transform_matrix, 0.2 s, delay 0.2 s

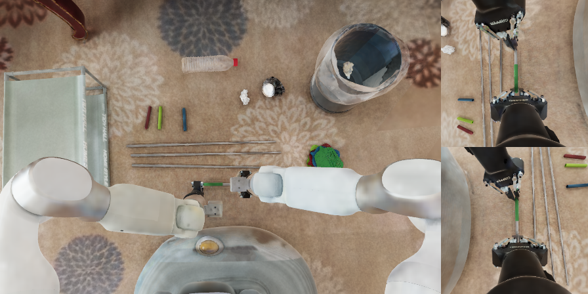R 312 -104 37, 1 25 -97, 100 -4 0, 7. L 315 24 35, 30 -10 -95, -95 3 -30, 12. Camera 309 -32 1063, 14 -2 -99, -4 -100 1
right matrix: 0.042 0.999 0.010 0.312 0.967 -0.043 0.251 -0.104 0.251 -0.001 -0.968 0.037; gripper: 0.007
left matrix: -0.055 -0.952 0.301 0.315 -0.995 0.027 -0.097 0.024 0.084 -0.305 -0.949 0.035; gripper: 0.012

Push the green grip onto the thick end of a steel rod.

right matrix: 0.039 0.999 0.010 0.312 0.965 -0.041 0.259 -0.101 0.259 -0.001 -0.966 0.038; gripper: 0.000
left matrix: -0.059 -0.952 0.300 0.314 -0.993 0.026 -0.113 0.002 0.100 -0.305 -0.947 0.037; gripper: 0.000
